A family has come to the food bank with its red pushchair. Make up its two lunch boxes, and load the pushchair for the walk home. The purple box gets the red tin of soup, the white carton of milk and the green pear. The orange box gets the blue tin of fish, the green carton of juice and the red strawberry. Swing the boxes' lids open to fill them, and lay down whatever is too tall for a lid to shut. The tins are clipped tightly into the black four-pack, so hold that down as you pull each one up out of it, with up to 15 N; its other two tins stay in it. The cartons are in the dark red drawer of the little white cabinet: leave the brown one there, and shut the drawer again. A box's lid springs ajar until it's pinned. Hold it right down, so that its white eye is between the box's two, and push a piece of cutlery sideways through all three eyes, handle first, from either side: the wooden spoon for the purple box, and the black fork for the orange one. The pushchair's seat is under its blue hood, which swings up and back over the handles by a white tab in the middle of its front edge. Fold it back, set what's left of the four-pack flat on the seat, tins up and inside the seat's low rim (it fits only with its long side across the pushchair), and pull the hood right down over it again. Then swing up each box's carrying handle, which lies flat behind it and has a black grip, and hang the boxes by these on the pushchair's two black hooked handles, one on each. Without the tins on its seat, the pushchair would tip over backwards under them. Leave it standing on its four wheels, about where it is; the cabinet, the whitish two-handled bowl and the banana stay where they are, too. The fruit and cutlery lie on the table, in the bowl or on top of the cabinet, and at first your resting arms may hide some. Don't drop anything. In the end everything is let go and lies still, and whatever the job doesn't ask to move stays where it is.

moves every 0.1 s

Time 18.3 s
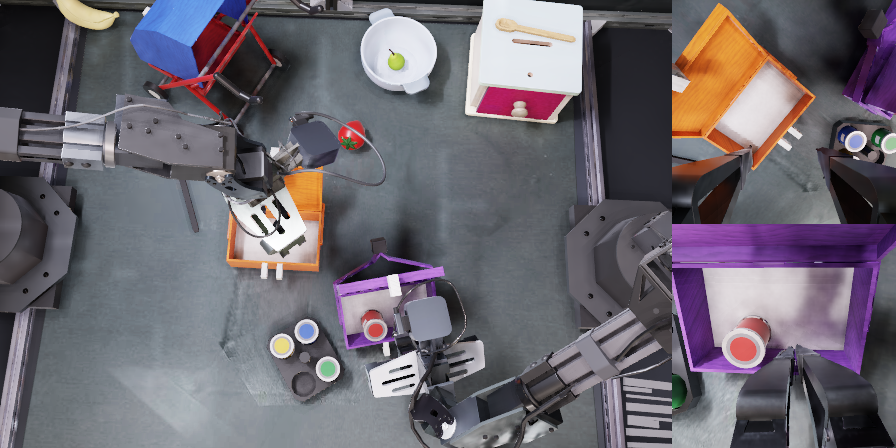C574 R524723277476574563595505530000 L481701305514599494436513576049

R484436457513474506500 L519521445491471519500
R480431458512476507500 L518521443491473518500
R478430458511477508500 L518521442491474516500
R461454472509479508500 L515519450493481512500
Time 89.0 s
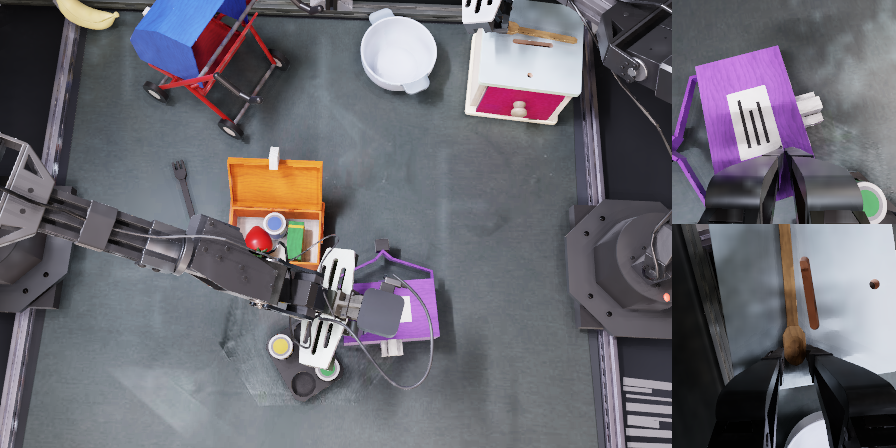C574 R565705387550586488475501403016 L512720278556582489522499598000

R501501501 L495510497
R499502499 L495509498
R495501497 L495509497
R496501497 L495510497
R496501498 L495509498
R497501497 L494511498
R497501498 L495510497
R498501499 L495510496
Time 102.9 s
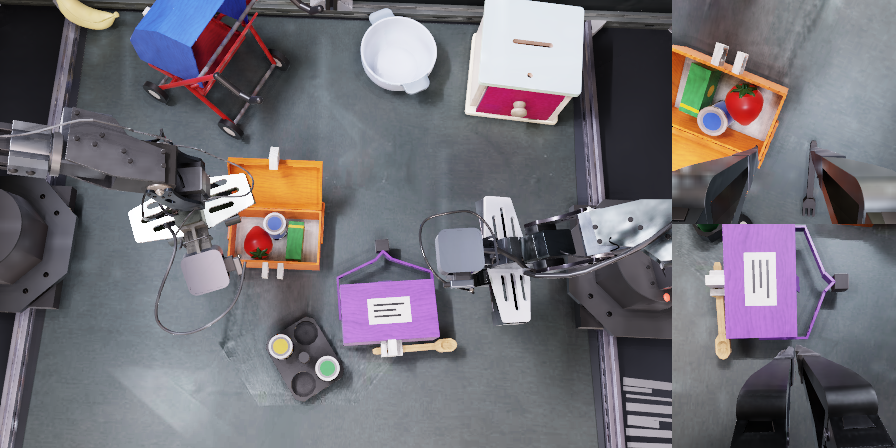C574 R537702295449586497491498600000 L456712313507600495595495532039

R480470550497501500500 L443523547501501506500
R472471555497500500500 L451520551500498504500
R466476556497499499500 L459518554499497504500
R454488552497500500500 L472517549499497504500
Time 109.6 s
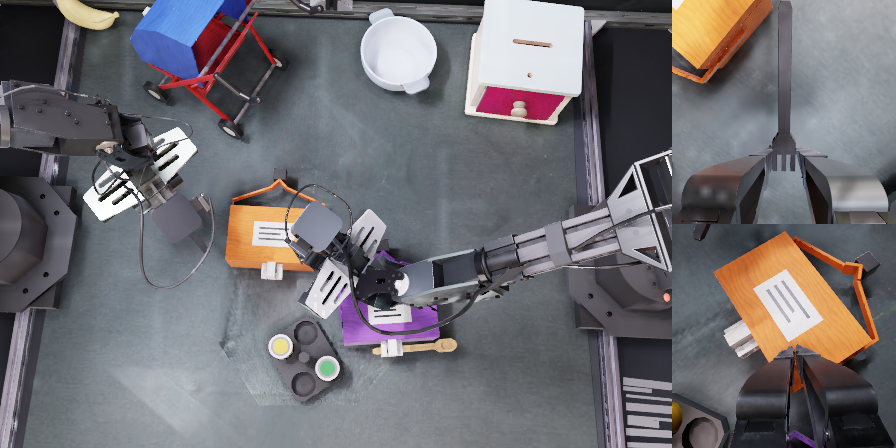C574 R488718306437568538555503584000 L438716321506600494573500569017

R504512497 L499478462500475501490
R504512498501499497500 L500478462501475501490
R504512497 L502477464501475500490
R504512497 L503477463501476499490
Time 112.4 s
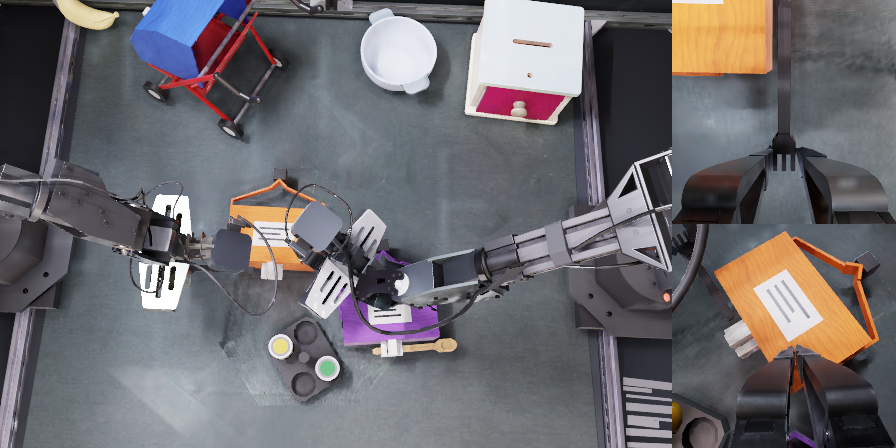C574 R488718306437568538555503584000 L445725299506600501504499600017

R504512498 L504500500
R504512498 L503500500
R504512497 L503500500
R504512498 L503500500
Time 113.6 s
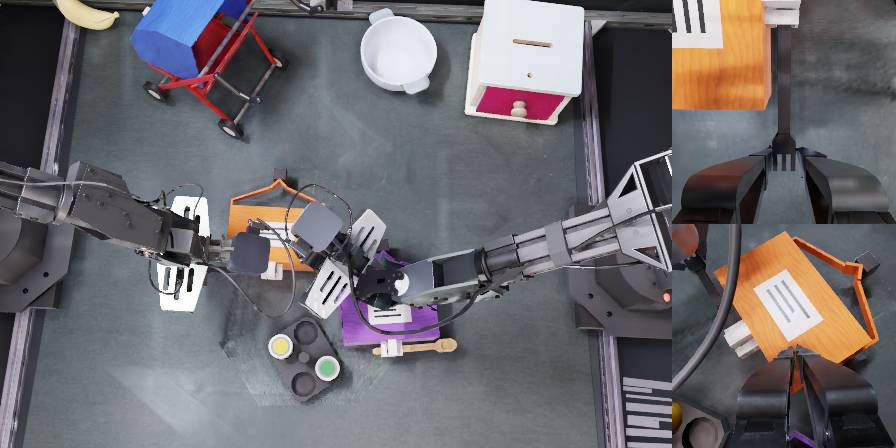C574 R488718306437568538555503584000 L451725299505600501505499600017

R504512498 L508499501
R504511498 L508500500
R504512498 L508499501
R504512498 L508499500
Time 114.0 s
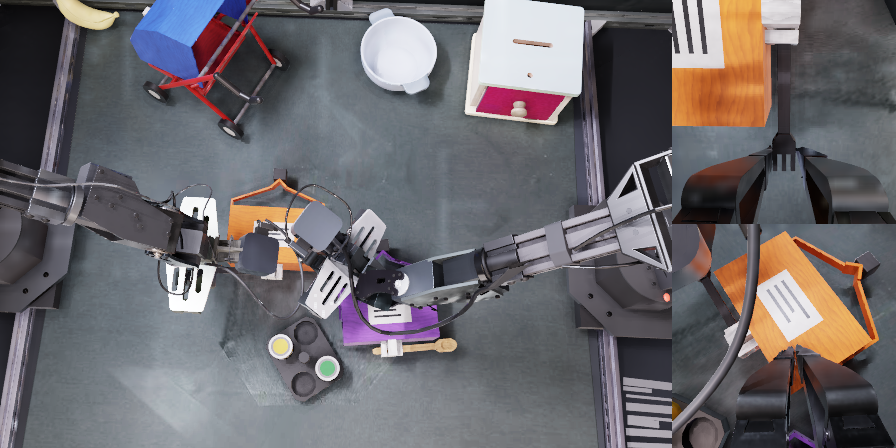C574 R488718306437568538555503584000 L454726299505600501505499600017

R504512498 L507499501
R504512497 L507499500
R504511498 L508499500
R504512498 L508499500
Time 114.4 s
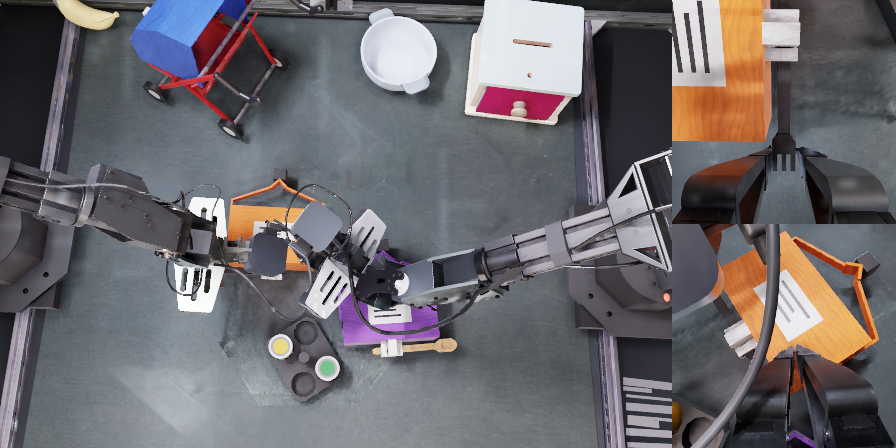C574 R488718306437568538555503584000 L457726299505600501505499600017

R504512497 L505499500
R504512498
R504512498
R504512498
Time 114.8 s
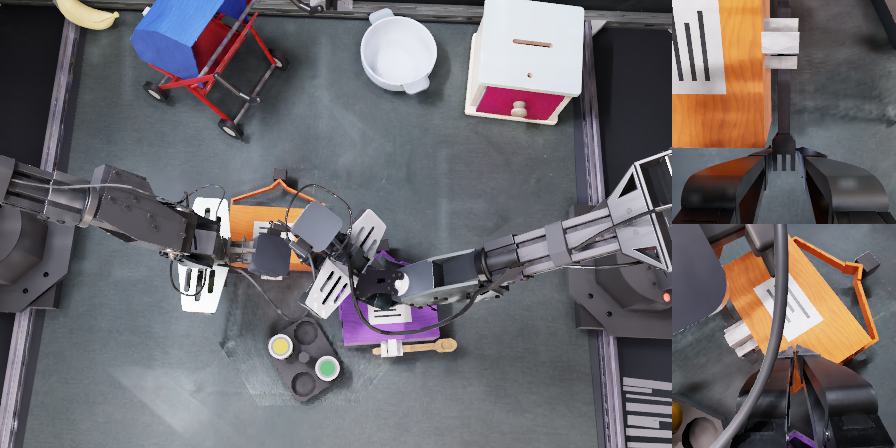C574 R488718306437568538555503584000 L457726299505600501505499600017

R504512498
R504512497
R504512498
R504512497501499497500
R504512497
R504512497
R503498498501499497500
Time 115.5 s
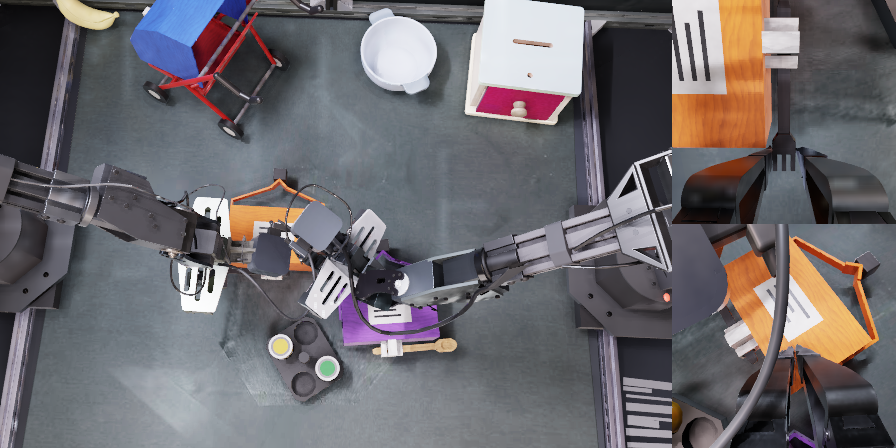C574 R488718306438568538554502584000 L457726299505600501505499600017

R502484499
R501475499
R496466499
R494472499500500503500
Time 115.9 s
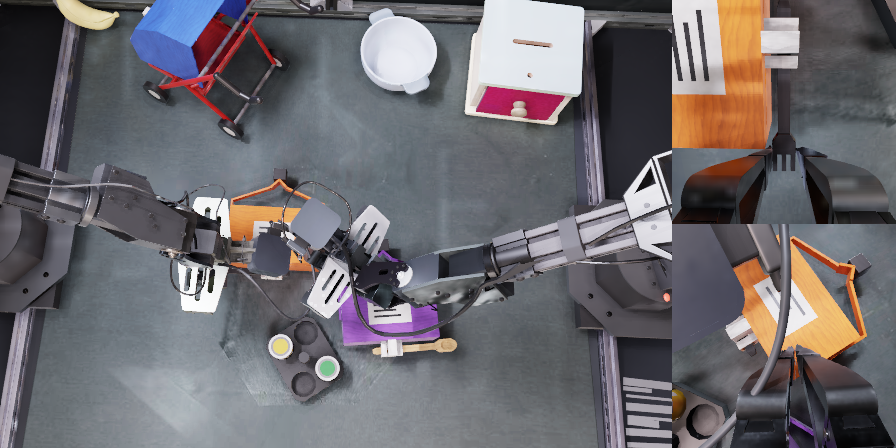C574 R489714306441571538554500584000 L457726299505600501505499600017

R494481499501500503500
R495488500501500503500
R495489499501499503500
R495489499501499503500
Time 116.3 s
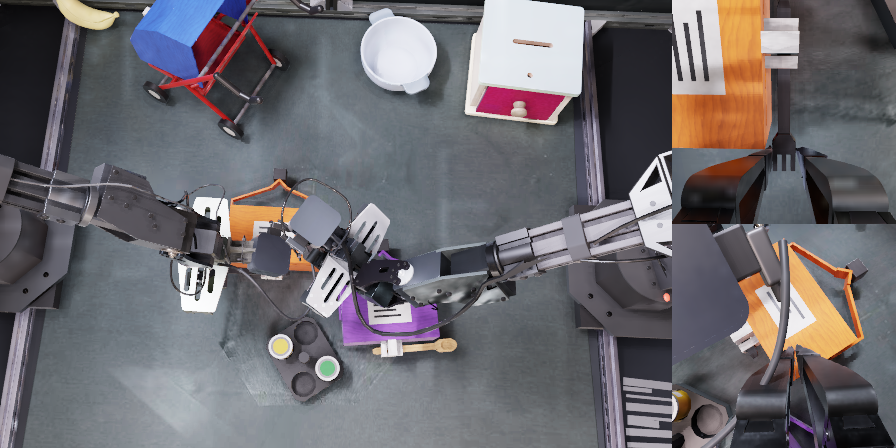C574 R489712306441571538554500584000 L457725299505600501505499600017

R495489499501499503500
R496491499
R497495499
R498498500
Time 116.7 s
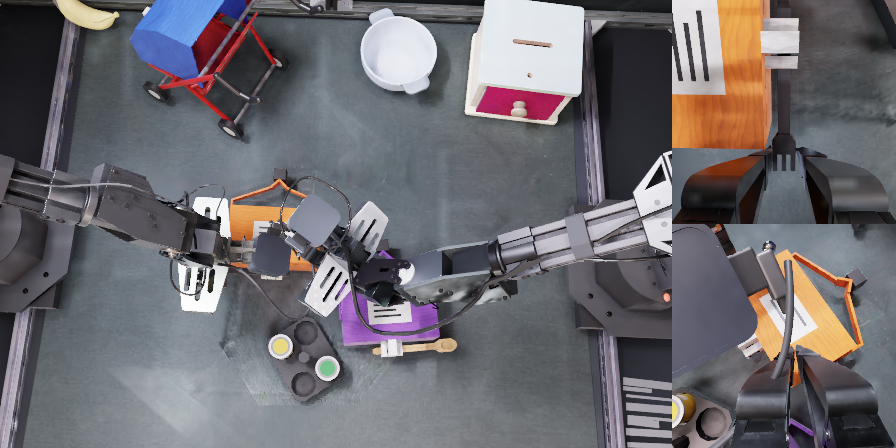C574 R488710306439569538553501585000 L457725299505600501505499600017

R499498499
hold
hold
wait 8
R512489493500495499500 L500500500500500499515
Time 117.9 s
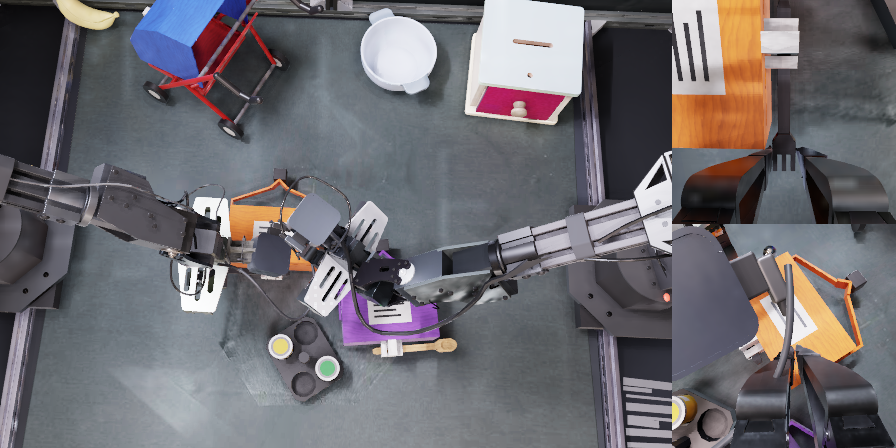C574 R488709306438569538553501585000 L458725299505600501505499600019

R524476485500490499500 L500500501500499499515
R537472478500483497500 L499500500500500500511
R545476473500477496500 L498501500
R542481476499477496500 L490481505500497496500
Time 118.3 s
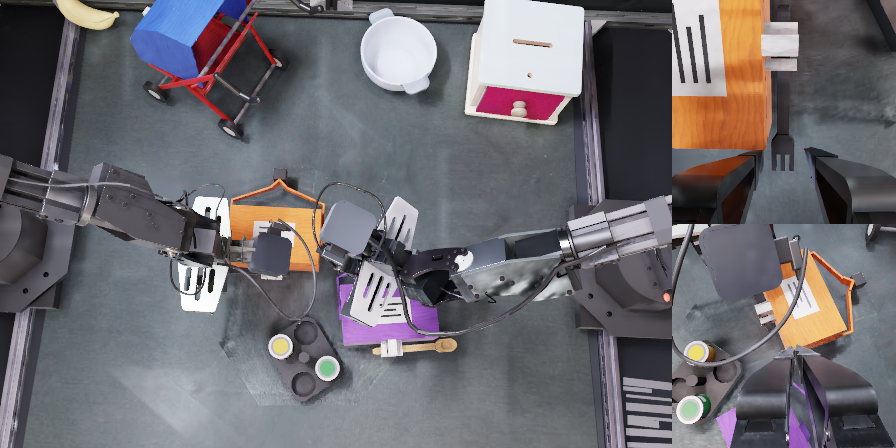C574 R499696298432570524533500594000 L457724299507600501505499600031

R538486479498479496500 L481462510500495491500
R533491482498481495500 L477452522499488479500
R531494484498483495500 L476454532499483470500
R530493484498484496500 L478461536499479465500
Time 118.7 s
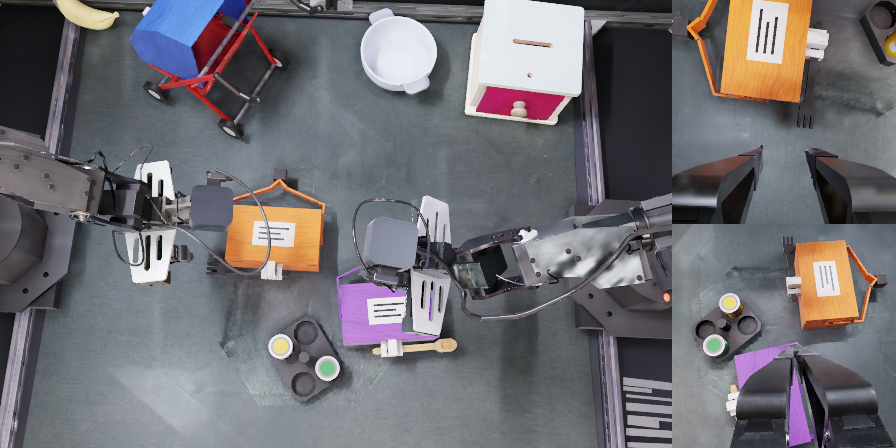C574 R510689291430571506507499600000 L450708307534594501490502599031

R531492484498484496500 L480465535498478463500
R535490482498483495500 L482470533499480463500
R538488480498482494500 L483472532499480463500
R535490482498486494500 L484473531499480463500
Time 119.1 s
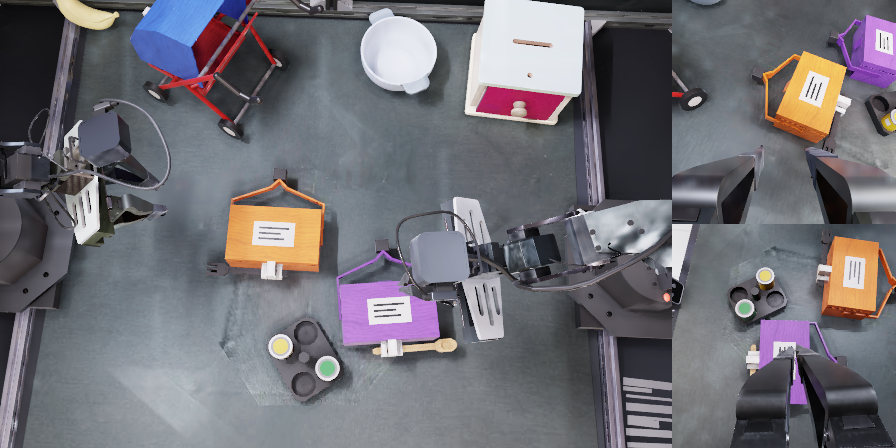C574 R521680284432573491485499599000 L444695319573568512468517593031

R530494483498490495500 L484474530500481463500
R518502489499494496500 L483473531501481463500
R508508492500496497500 L483473531502480463500
R502512497500499496500 L481472536501478464500
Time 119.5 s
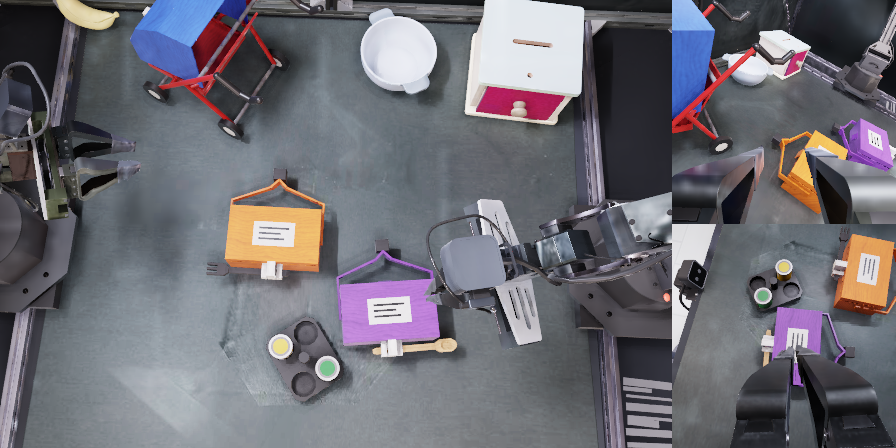C574 R527677281433573485479500598000 L438683330591527533459536584031

R501513497500499496500 L479471539502477465500
R501513497500499496500 L476475551500474470500
R500511498500499497500 L474481560496471474500
R500511498 L474496568489473481500
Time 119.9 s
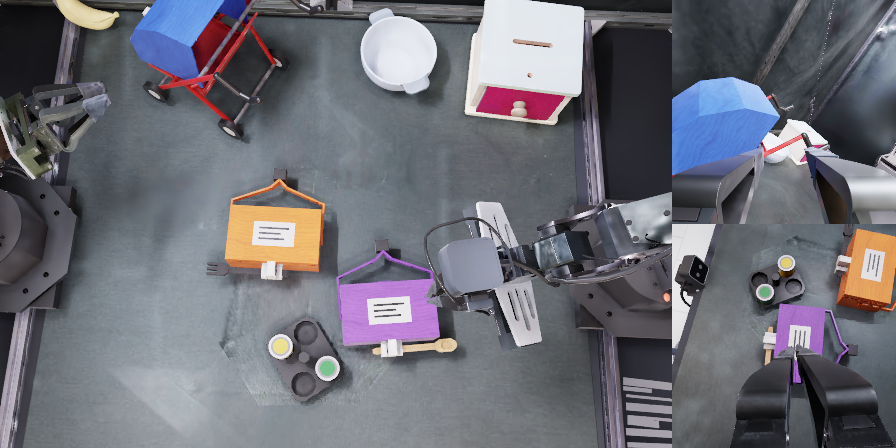C574 R527678281435574485478501598000 L430673348579494562452556567031

R499508499 L476508572484476485500
R499504500 L478516573481483485500
L481516572481487482500
L484518570482493479500
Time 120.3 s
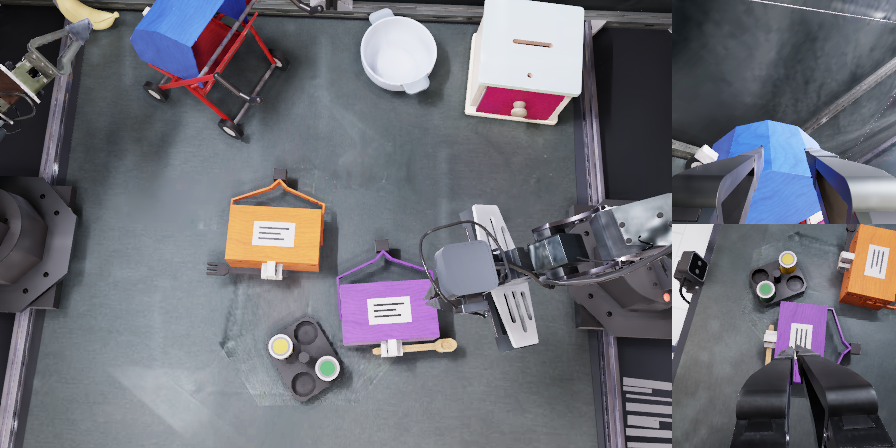C574 R527679280436575484478501598000 L422677374561496579455580539031

L486522568482496476500
L492541548478500475500
L502558527475505475500
L512561506475508479500
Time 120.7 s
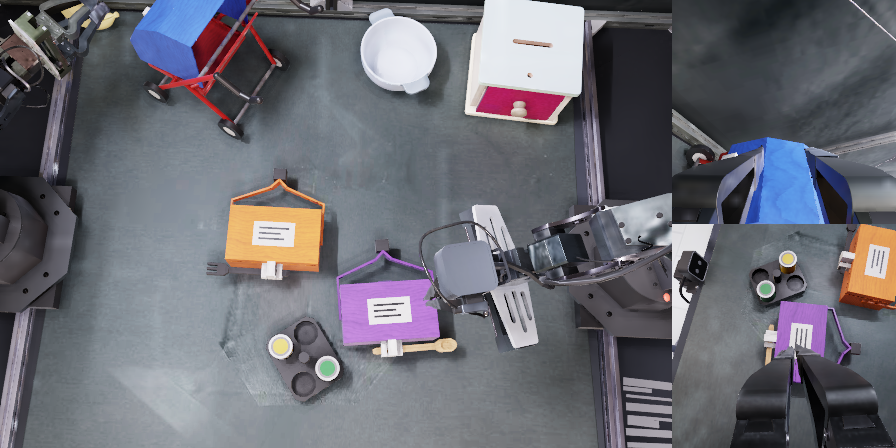C574 R527680280436575484478501597000 L421692388561502579482598512031

L515556495477508483500
L516538496485506490500
L517524502492504494500
L513512502497502498500
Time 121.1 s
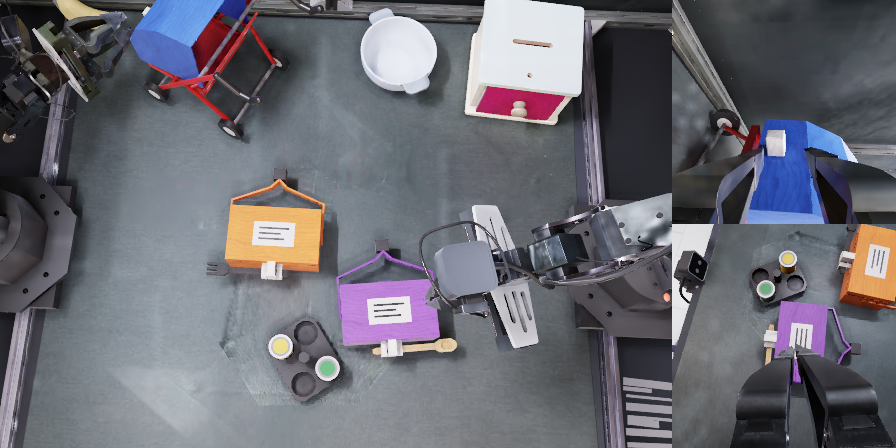C574 R527680280436575484478501597000 L425704388566508575494600495031

L507506500
L502503500
L501503499
L501502499
L501503499
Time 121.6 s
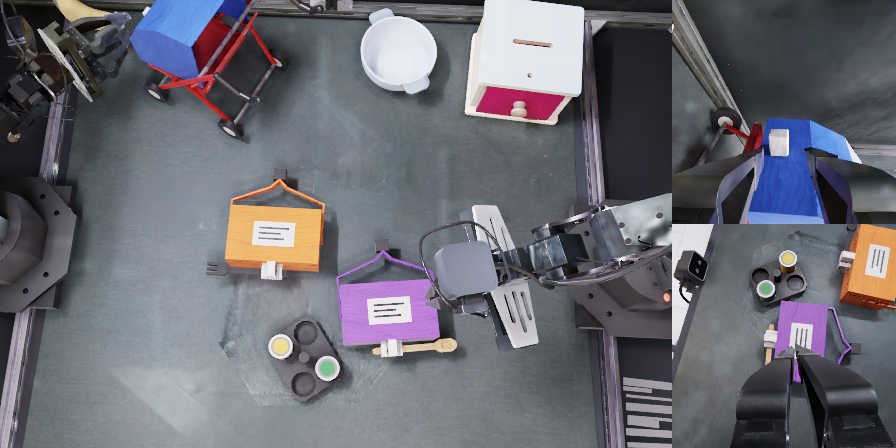C574 R527680280436575484478502597000 L426705389566508575494600494031

L502503499
hold
hold
hold
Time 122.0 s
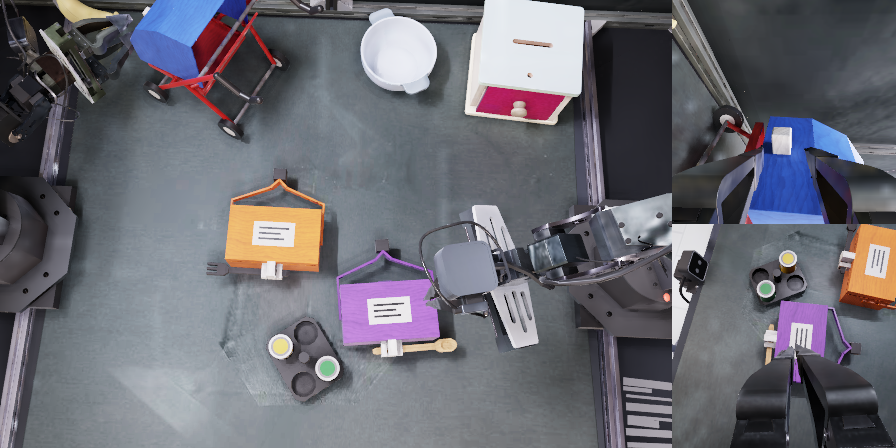C574 R527680280436575484478501597000 L427705388566508574494600494031

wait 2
L508500509
L515501517
L517502517
L514502514
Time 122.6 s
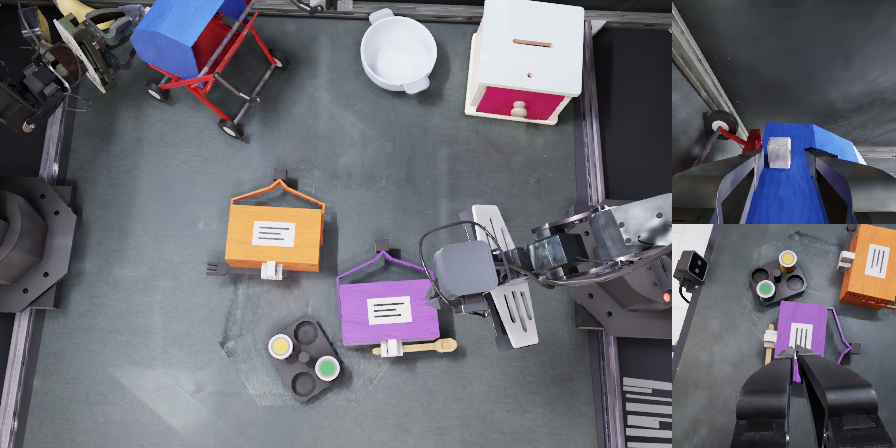C574 R527680280436575484478501598000 L431705393567508574494600495031

L507501509
L502501504
L499501502499500499489
L500501501499500499488
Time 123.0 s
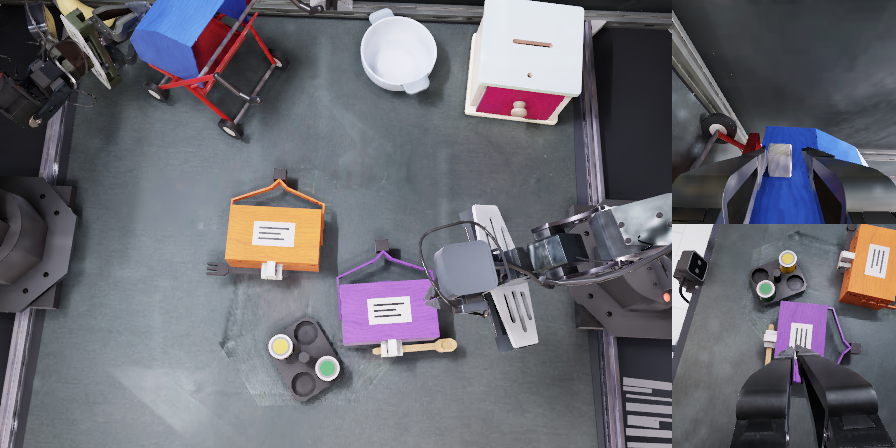C574 R527680281436575484478501598000 L433706394567508574494600495024

L500499501500500499493
L499499501
L500492500503501505500
L499485500505501512500
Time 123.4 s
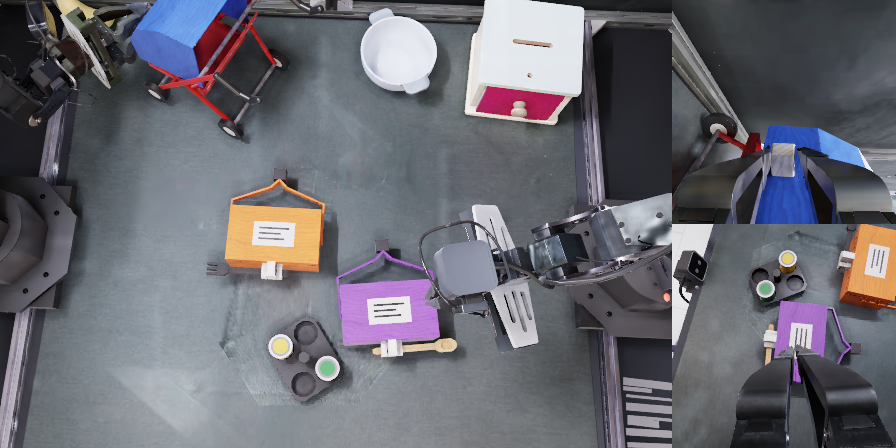C574 R527680281436575484478501598000 L433705394567509574491599496020

L502474499510502519500
L504470497512502524500
L508468494513502527500
L512466492513502528500
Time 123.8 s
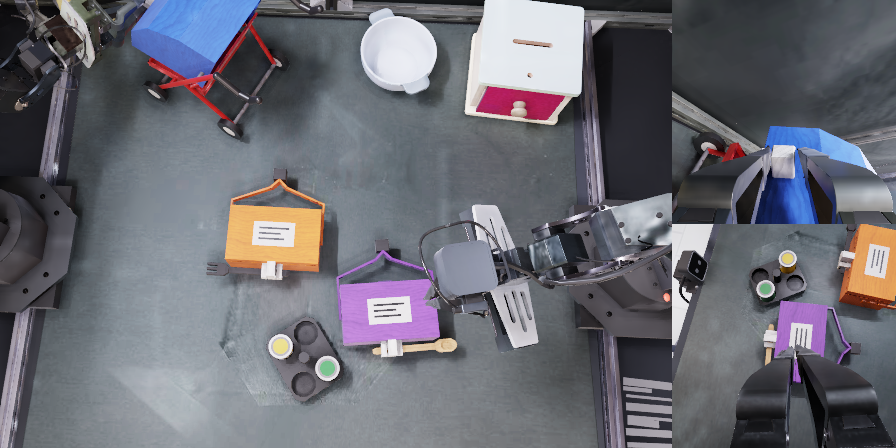C574 R527680281436575484478501598000 L434695394564517575462592512020

L516467490513503529500
L518468490513503529500
L517474491510502524500
L516479493507501519500
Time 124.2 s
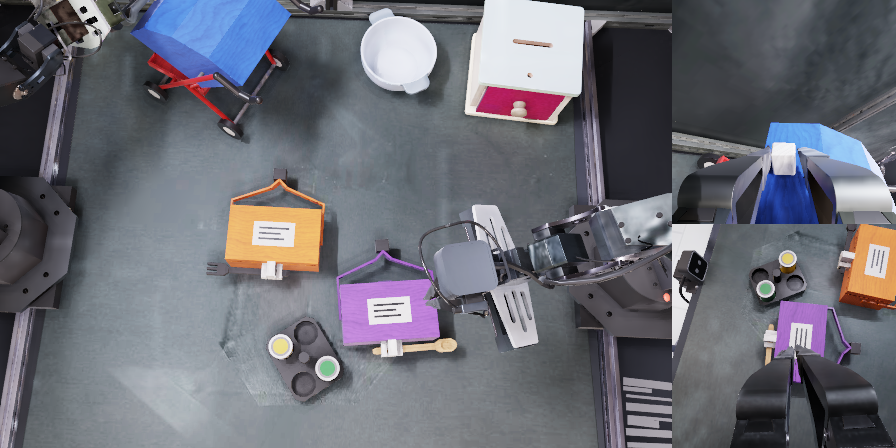C574 R527680281436575484478501598000 L439685390559525576434570528020

L513484495505500514500
L513487495504500512500
L512488496504500510500
L512489495503500508500
